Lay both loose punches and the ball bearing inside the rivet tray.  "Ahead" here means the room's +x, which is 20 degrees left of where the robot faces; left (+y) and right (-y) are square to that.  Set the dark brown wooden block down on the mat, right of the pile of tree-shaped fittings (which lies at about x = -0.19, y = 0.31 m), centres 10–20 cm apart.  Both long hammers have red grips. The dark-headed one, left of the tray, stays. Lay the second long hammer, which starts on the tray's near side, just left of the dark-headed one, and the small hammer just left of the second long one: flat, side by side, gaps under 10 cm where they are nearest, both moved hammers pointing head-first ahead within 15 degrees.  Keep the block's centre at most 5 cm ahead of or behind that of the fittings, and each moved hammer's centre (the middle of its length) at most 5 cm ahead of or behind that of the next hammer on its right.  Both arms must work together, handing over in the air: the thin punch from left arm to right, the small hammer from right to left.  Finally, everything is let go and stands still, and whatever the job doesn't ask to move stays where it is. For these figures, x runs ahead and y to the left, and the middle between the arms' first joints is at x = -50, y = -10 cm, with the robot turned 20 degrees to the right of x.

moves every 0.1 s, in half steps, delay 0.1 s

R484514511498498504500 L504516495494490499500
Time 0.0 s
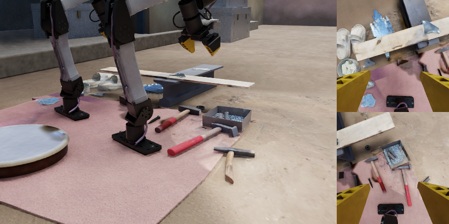C517 R530543569533589530566501425095 L441541672537587531566499425094

R468526523499498506500 L508530491486480498500
R441550542497494512491 L513562484472460499500
R417562556499494513491 L519580476463444499500
R405570564497494512489 L524598474458428502500
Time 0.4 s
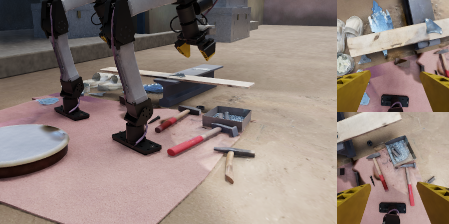C517 R524550574526592530570503429088 L443547670534590527573493432094

R403574569497496512493 L526606474459416504500
R406576571496498509490 L527610477463408506500
R407580573494500508493 L525610478467404510500
R409580574496504505490 L524608480474402510500
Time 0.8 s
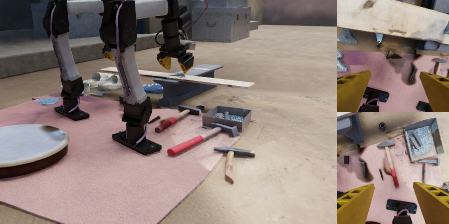C517 R506563586515595528577506437075 L448565664523596516592484464094

R410582577494506504493 L524608480478400515500
R413584580493510501489 L521610481486398518500
R412584582494512499492 L519610482491398520500
R412586582495516496490 L512602488498402521500
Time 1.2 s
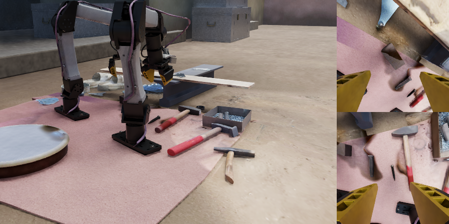C517 R488578597510597522581505441062 L453583659509599510599490508094

R413586580498518495493 L503592493503406519500
R426586571499524491492 L496568498506424516500
R441586562501528492495 L490550502507440514500
R470568544504530491500 L488526503506462511500
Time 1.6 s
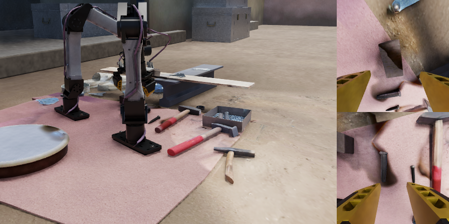C517 R472593609512598517579501439050 L456597658498600509588498547094

R492554529504528491500 L484514502504478511500
R505528513503522493500 L479508498502488512500
R507514503501514492500 L478508495500494511500
R506508496499508493500 L477508492499496513500
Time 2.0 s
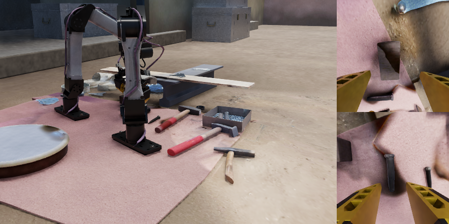C517 R469601614515597517572501431049 L457598659497599511582496557094

R505506493496504494500 L477508492499498513500
R506508492496502494500 L479506493499498513500
R505508489496502494500 L482506492498500510500
R504508491495502496500 L485504494499500508500
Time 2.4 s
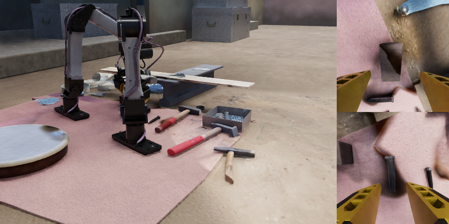C517 R469601615516597518571501429049 L455599659495599511581498558094

R503506493 L491502496
R502502494 L496500498
hold
hold
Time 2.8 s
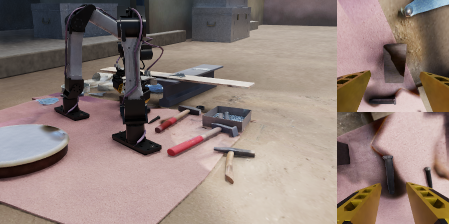C517 R470602614518597517570499429049 L454599658492599511581501558094

hold
hold
hold
hold
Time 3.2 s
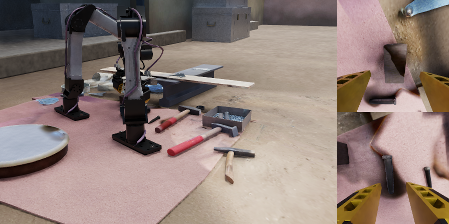C517 R470602614518597516570499429049 L454599658491599511581501558094

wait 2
R496514509500496500500 L502516501
R493530517500492500500 L499532502499502497500
R494548519500492500500 L499552502
R497560518502494501500 L500562504499504497500
R498556514502494501500 L508556508502504494500
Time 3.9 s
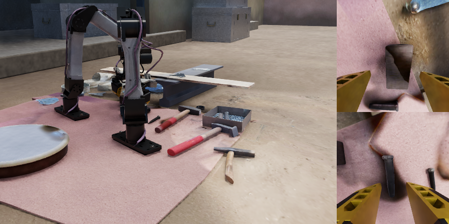C517 R469606615518597515571498429049 L452605657489599509581503558094

R500548515504494500500 L512546512503504493500
R500530515504496500500 L516526513504504491500
R501516513504496500500 L516510513504502491500
R500508511 L513502510503502493500
